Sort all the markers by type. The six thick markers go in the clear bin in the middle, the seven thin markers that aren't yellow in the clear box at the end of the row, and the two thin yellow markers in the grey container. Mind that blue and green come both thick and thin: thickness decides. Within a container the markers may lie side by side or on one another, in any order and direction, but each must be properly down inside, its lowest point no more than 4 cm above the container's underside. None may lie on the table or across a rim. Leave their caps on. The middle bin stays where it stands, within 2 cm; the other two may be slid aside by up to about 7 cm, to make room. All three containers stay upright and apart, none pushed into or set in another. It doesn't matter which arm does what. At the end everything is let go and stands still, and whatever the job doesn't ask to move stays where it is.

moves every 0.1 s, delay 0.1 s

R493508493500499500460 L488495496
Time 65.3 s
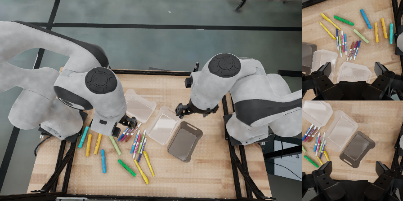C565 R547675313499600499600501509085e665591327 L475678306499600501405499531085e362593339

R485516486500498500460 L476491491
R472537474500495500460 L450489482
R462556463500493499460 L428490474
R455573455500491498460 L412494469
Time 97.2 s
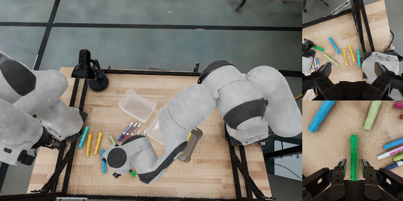C565 R476753272499600500563500577029e562620311 L416676285500600500405500530085e332634366

R502498500
R502498500
R502498500
R502498500
R502498500
R502498500
R503499500
R503500500
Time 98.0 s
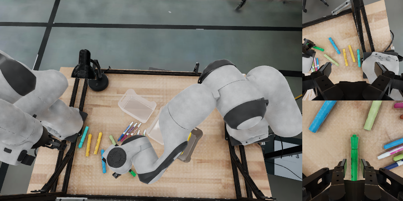C565 R476753272499600500564500577029e562620311 L416676285500600500405500530085e332634366

R503500500
R503500501
R503500501
R502500500
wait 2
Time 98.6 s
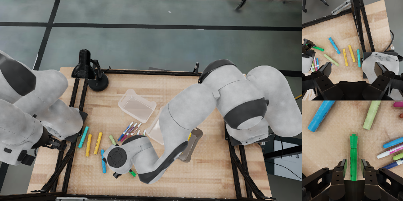C565 R477753272500600500564500577029e562619311 L416676285500600500405500530085e332634366

hold
R501508500
R502517499
R502519499
R499520499
R496518498
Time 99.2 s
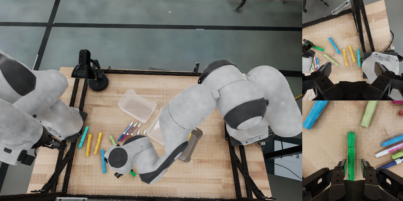C565 R479754272501600500564499577029e562620311 L416676285500600500405500530085e332634366

R494516498
R492514498
R492513498
R491512499
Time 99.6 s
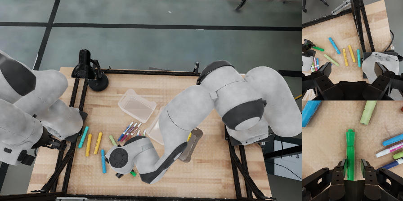C565 R480757272502600500564499577029e561621311 L416676285500600500405500530085e332634366

R491512499
R491511499500501502471
R491510499501501502471
R490509499501501502474
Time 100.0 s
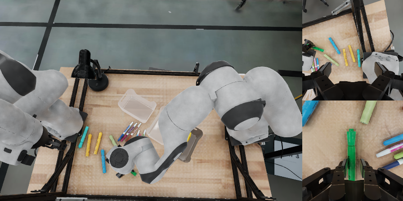C565 R480758272502600500564499577021e561621311 L416676285500600500405500530085e332634366

R490508499501501502483
R490501499501501502484
R490493499501501502484
R492478499500501502484
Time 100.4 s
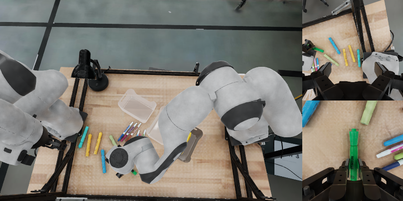C565 R479758272502600500564499577016e561621311 L416676285500600500405500530085e332634366

R494464499
R497466499
R501473500
R505483499
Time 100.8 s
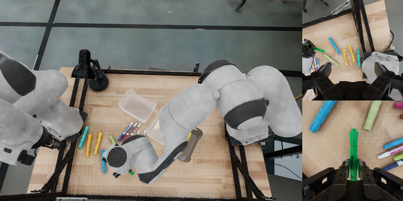C565 R476751272499600500564501577016e562619311 L416676285500600500405500530085e332634366

R508492499
R509496499
R507497500
R505496501
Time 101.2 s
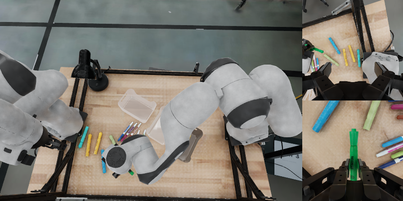C565 R476749271500600500564500577016e563618311 L416676285500600500405500530085e332634366

R502496501
R501497501
R500498501
hold
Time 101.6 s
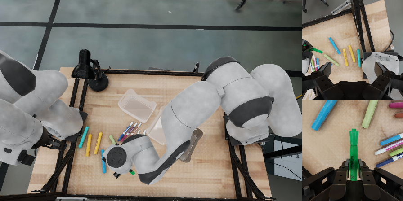C565 R477748272500600500564500577016e564617311 L416676285500600500405500530085e332634366

hold
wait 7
R506492508500505500490
R513484516500510500490
R528472534501521500490
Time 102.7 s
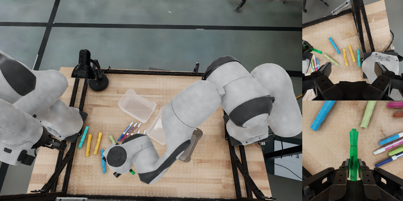C565 R478748272501600500566500575016e565615312 L416676285500600500405500530085e332634366

R541462548501530500490
R552455560501539501490
R558453566502545502490
R561454567502549503490
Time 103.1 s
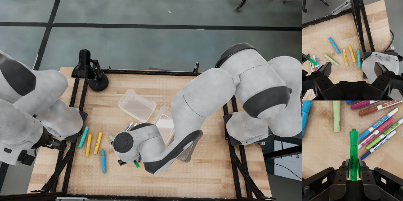C565 R487740284503600499585498552016e574606316 L416676285500600500405500530085e332634366

R562456566502551503490
R562462565501552503490
R562467565501552503490
R560483564501549504490
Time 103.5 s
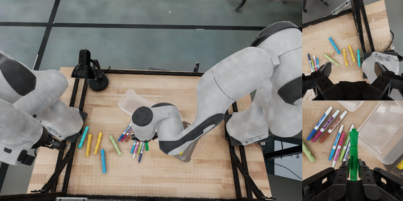C565 R504729304504600500600496504016e591593320 L416676285500600500405500530085e332634366

R559497562501546504490
R549526550501539504490
R539548539500533503490
R523564523500521503490
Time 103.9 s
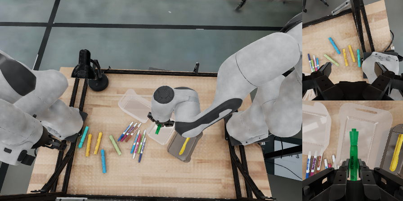C565 R520729322502600500591498460016e603587323 L416676285500600500405500530085e332634366

R509573512500512502490
R498566505500505502490
R492556502500503501490
R489538502501502502514
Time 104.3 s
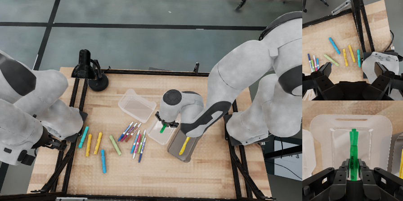C565 R528747326502600500585498448016e593591325 L416676285500600500405500530085e332634366

R485522502501501502512
R484510502501501502512
R485504502
R486502502
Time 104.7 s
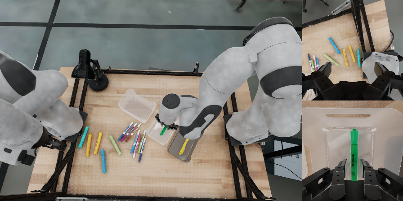C565 R528754326502600499585498447027e585596325 L416676285500600500405500530085e332634366

R488503502
R489503502
R491504502
R493504500
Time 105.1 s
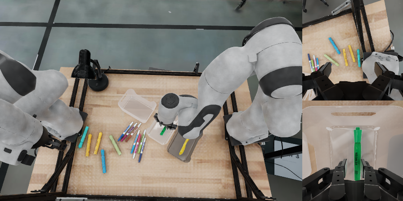C565 R526753327501600500585499447027e585596325 L416676285500600500405500530085e332634366

R496503500
R499502499
hold
hold
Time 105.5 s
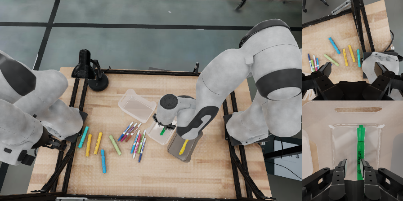C565 R524755327501600500585499447027e584597324 L416676285500600500405500530085e332634366

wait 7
R501484501
R501470501
R496449498500499500500
R493432495
R475431486500489500500
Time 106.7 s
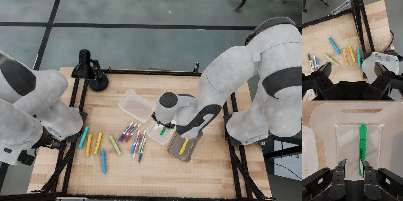C565 R522748327500600500585500447027e588594324 L416676285500600500405500530085e332634366

R458436478500479500500
R440456469500468499500
R429476464500460498500
R421496463500455497500
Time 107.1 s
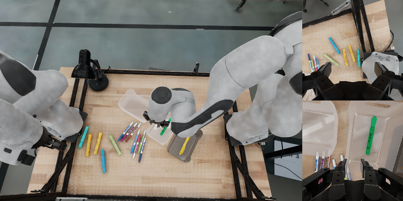C565 R510729321497600501593503464027e597590323 L416676285500600500405500530085e332634366

R416510463500452496500
R413521464500451495500
R411527464500451496500
R412533465500455496500
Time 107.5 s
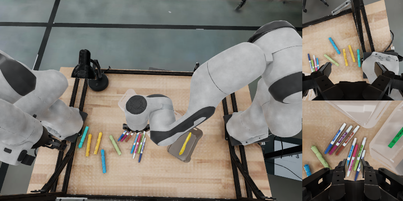C565 R488728310497600501600503509027e584597321 L416676285500600500405500530085e332634366

R414537466500458496500
R432543474499469496500
R449546481499478497500
R469544490499486497500
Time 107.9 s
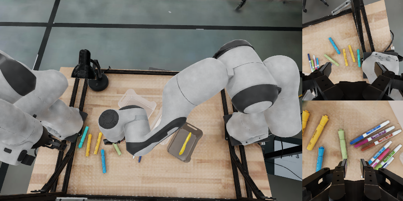C565 R467736301498600501590501544027e568611320 L416676285500600500405500530085e332634366

R483538495499491497500
R490529497499495498500
R492522497499496499500
R493516497499497500500
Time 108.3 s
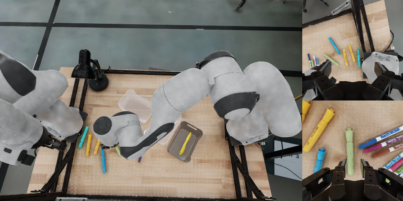C565 R463748300500600501587499550027e560621319 L416676285500600500405500530085e332634366

R493513497499497500500
R494509498499497500500
R494506498499497500500
R494503498499497500500
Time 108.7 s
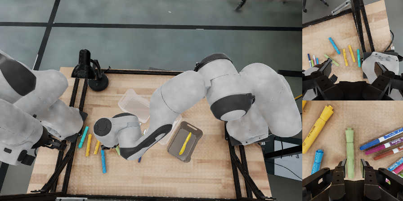C565 R462752299501600501586499550027e559624319 L416676285500600500405500530085e332634366

R494502498499497500500
R495502498499497500500
R495502498499497500500
R496502498
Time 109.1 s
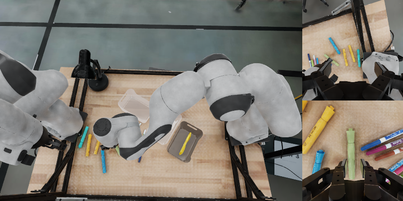C565 R462752299500600501586499551027e558624319 L416676285500600500405500530085e332634366

R498502498
hold
hold
hold
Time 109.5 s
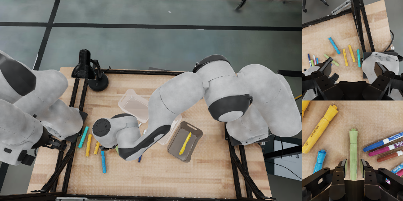C565 R461753299500600501585500553027e558625319 L416676285500600500405500530085e332634366

R501498501
R501498502
R501499502
R502499502
R502499501
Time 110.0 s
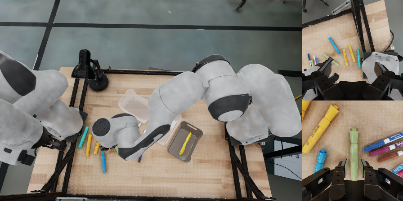C565 R460753299500600500585500553027e558626319 L416676285500600500405500530085e332634366

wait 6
R501507500
R501516500
R501518500
R500519500
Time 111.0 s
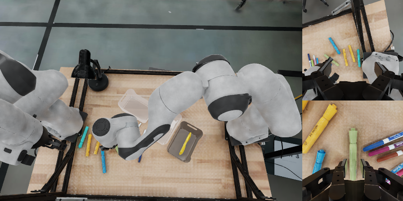C565 R461753299501600500585499553027e557626320 L416676285500600500405500530085e332634366

R497517499
R495513499
R493511499
R493510499500501503500
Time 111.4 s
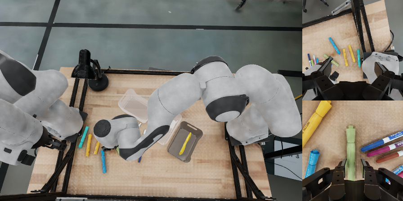C565 R463757299503600500585497553027e556628320 L416676285500600500405500530085e332634366

R493509499500501503500
R493509499500501503500
R493508500500501503473
R493507500500501503473
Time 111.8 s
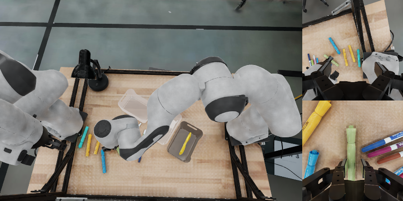C565 R463758299503600500585498553026e556628320 L416676285500600500405500530085e332634366

R493506500500501503476
R494506500500501502484
R494498500500501502484
R495490500500501502484
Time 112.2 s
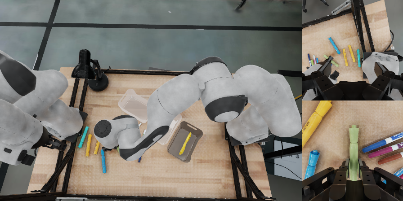C565 R462758299502600500585498553016e556628320 L416676285500600500405500530085e332634366

R496475500
R497461500
R500464501
R505472500
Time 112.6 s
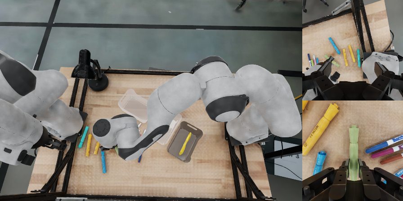C565 R459754299499600500585501553016e557627320 L416676285500600500405500530085e332634366

R508483500
R511492499
R512496499
R512497499
